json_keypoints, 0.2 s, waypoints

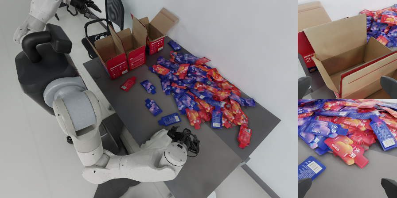R 353 -409 128, 75 31 -58, 37 -93 -1, 82. L 357 459 345, 67 -43 -60, -55 -83 -2, 82. Camera 48 -517 837, 32 45 -83, 81 -59 0
{"right": {"points": [262.5, -445.6, 197.7, 333.6, -361.0, 128.3, 371.8, -456.0, 127.2]}, "left": {"points": [276.5, 510.9, 417.6, 328.8, 416.5, 344.3, 385.4, 501.8, 346.3]}}

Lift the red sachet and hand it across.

{"left": {"points": [282.7, 450.5, 412.0, 325.3, 354.2, 335.0, 391.0, 432.5, 341.5]}}
